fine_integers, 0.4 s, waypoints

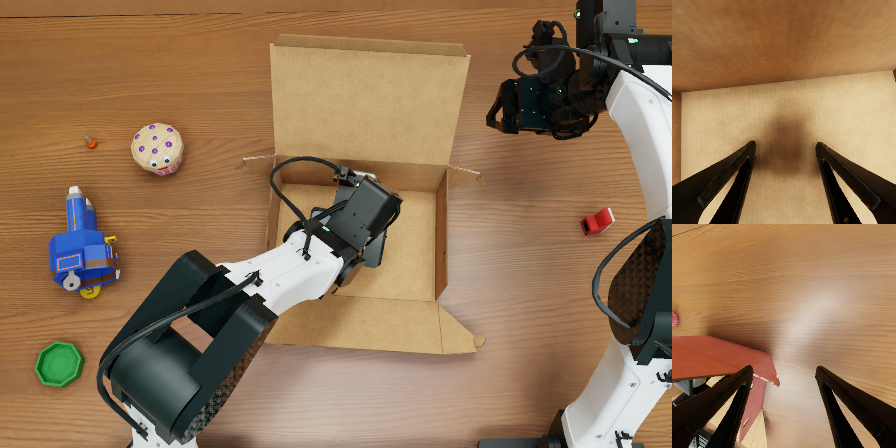R 449 -220 153, 27 32 -91, 8 -95 -31, 63. L 344 9 17, 48 -11 -87, -22 -98 0, 59. Camera 23 42 902, 35 -1 -94, -3 -100 0
44873,-22016,15269,-27922,-493,-4009,6280,34416,869,1670,29678,-3271,7871,5894

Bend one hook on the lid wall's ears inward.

44712,-24018,11593,-29075,94,-3341,6251,33830,1320,530,29934,-3439,7150,6020
